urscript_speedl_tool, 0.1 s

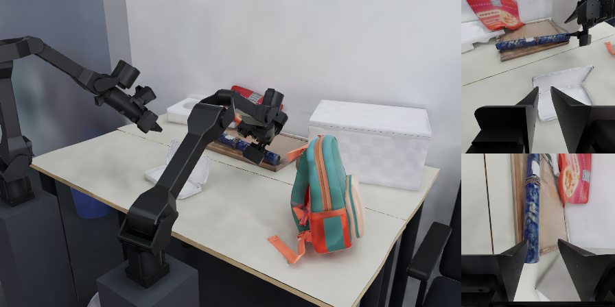R 115 511 1260, 10 64 76, 53 -68 50, 51. L -230 440 1217, 64 69 35, 49 -1 -87, 20. Camera 601, 0 40 92, 100 0 0

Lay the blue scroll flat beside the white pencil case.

speedl(in_tool([0.029, -0.022, 0.051, 0.00, 0.00, 0.00]), a=5) # right
rq_move(95) # right
speedl(in_tool([0.012, -0.016, -0.047, -0.02, -0.10, 0.02]), a=5) # left
rq_move(206) # left
